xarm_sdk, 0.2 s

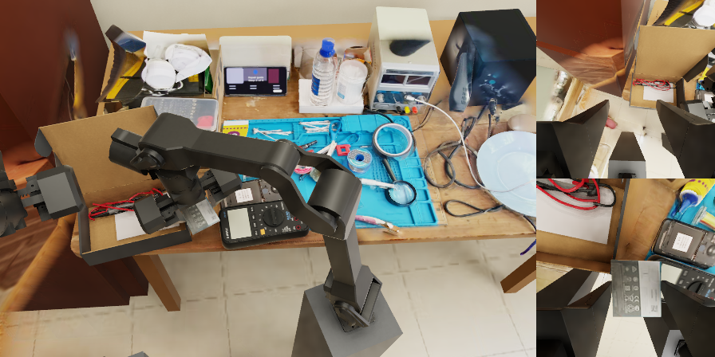R 252 -8 109, 8 -9 -99, 12 -99 10, 51. L 233 224 313, 61 1 -79, 1 -100 0, 55. Camera -179 10 859, 51 -19 -84, -36 -93 0
right.set_servo_cartesian([252.5, -8.2, 108.7, 174.4, -3.7, 7.4])
right.set_gripper_position(507)
left.set_servo_cartesian([233.0, 223.7, 312.7, 179.9, -37.8, 0.7])
left.set_gripper_position(540)

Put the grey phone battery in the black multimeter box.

right.set_servo_cartesian([244.4, 5.0, 109.8, 173.5, -3.4, 7.4])
right.set_gripper_position(105)
left.set_servo_cartesian([233.0, 223.7, 312.7, 179.9, -37.9, 0.7])
left.set_gripper_position(551)
